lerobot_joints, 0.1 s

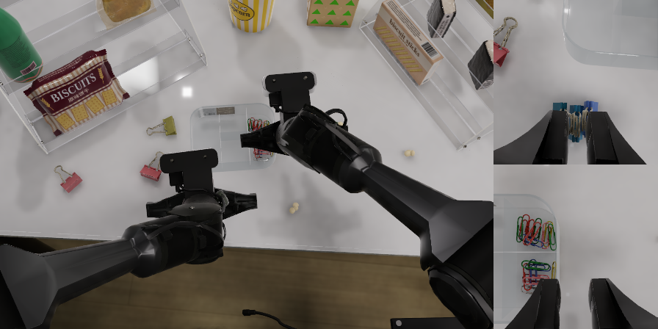R joints 39 108 -74 -22 37 51, 358 -50 77, 42 6 -91, 12 -99 0, 18. L joints -58 100 -53 45 44 -100, 255 83 58, 49 6 -87, 13 -99 0, 11. Camera 7 6 850, 36 1 -93, 4 -100 0
{"right_j1.pos": 39.1, "right_j2.pos": 107.8, "right_j3.pos": -74.4, "right_j4.pos": -22.0, "right_j5.pos": 37.2, "right_j6.pos": 51.1, "right_grip.pos": 20, "left_j1.pos": -58.3, "left_j2.pos": 100.2, "left_j3.pos": -53.2, "left_j4.pos": 45.0, "left_j5.pos": 43.9, "left_j6.pos": -99.6, "left_grip.pos": 12}

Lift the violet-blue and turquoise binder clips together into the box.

{"right_j1.pos": 40.2, "right_j2.pos": 110.6, "right_j3.pos": -76.3, "right_j4.pos": -23.2, "right_j5.pos": 37.1, "right_j6.pos": 53.4, "right_grip.pos": 20, "left_j1.pos": -58.3, "left_j2.pos": 100.2, "left_j3.pos": -53.2, "left_j4.pos": 45.0, "left_j5.pos": 43.9, "left_j6.pos": -99.6, "left_grip.pos": 8}
